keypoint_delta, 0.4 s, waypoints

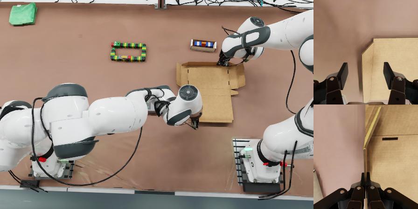R 362 1053 650, -21 98 1, -4 0 -100, 4. L 201 1034 300, 24 97 -1, 3 0 100, 62. Camera 1094, -1 94 35, 100 1 0

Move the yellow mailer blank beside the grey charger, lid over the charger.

R500500500500500496501500505 L506517501504500498504499498
